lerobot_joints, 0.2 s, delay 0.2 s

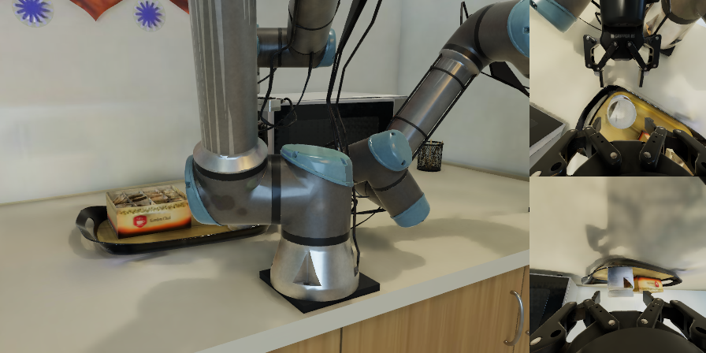R joints 165 -38 90 -196 -135 27, 255 343 98, 83 37 -42, -41 91 0, 87. L joints 61 -113 137 -114 -90 -53, 321 374 140, 0 0 -100, -41 91 0, 87. Camera -603 833 372, 85 -47 -23, -49 -87 0
{"right_j1.pos": 165.2, "right_j2.pos": -38.3, "right_j3.pos": 90.5, "right_j4.pos": -196.1, "right_j5.pos": -135.2, "right_j6.pos": 27.4, "right_grip.pos": 99, "left_j1.pos": 60.8, "left_j2.pos": -113.0, "left_j3.pos": 137.0, "left_j4.pos": -114.2, "left_j5.pos": -89.9, "left_j6.pos": -53.0, "left_grip.pos": 100}

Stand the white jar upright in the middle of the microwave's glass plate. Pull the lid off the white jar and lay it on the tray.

{"right_j1.pos": 165.2, "right_j2.pos": -38.3, "right_j3.pos": 90.5, "right_j4.pos": -196.1, "right_j5.pos": -135.2, "right_j6.pos": 27.4, "right_grip.pos": 100, "left_j1.pos": 60.6, "left_j2.pos": -112.8, "left_j3.pos": 137.4, "left_j4.pos": -114.7, "left_j5.pos": -90.0, "left_j6.pos": -53.5, "left_grip.pos": 100}
